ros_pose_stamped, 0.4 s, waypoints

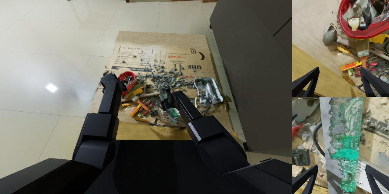R 547 -124 55, 13 5 -99, 31 -95 -1, 89. L 574 209 168, 16 3 -99, 57 -82 7, 77. Base. Camera 220 26 745, 50 1 -86, 0 -100 -1
right_pose: {position: {x: 0.5469, y: -0.1241, z: 0.0546}, orientation: {x: -0.986, y: -0.154, z: -0.066, w: 0.013}}
right_gripper: {position: 0.0892}
left_pose: {position: {x: 0.5736, y: 0.2087, z: 0.1683}, orientation: {x: 0.951, y: 0.300, z: 0.079, w: 0.010}}
left_gripper: {position: 0.0769}
base: {forward: 0.0000, left: 0.0000, turn_left: 0.000}

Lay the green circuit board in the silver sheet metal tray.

right_pose: {position: {x: 0.5468, y: -0.1248, z: 0.0444}, orientation: {x: -0.986, y: -0.154, z: -0.061, w: 0.013}}
right_gripper: {position: 0.0500}
left_pose: {position: {x: 0.5736, y: 0.2086, z: 0.1683}, orientation: {x: 0.951, y: 0.300, z: 0.079, w: 0.010}}
left_gripper: {position: 0.0767}
